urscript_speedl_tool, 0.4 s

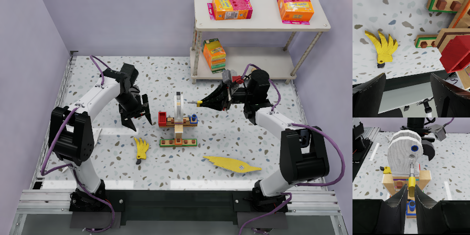R 101 732 478, -100 1 -3, -3 -1 100, 10. L -128 843 443, 32 95 -6, 93 -30 24, 70. Camera 961, 0 87 49, 100 -1 0

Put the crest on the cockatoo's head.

speedl(in_tool([0.000, 0.000, 0.000, 0.00, 0.00, 0.00]), a=5) # right
rq_move(255) # right
speedl(in_tool([0.015, -0.046, 0.069, 0.36, -0.15, -0.40]), a=5) # left
rq_move(47) # left
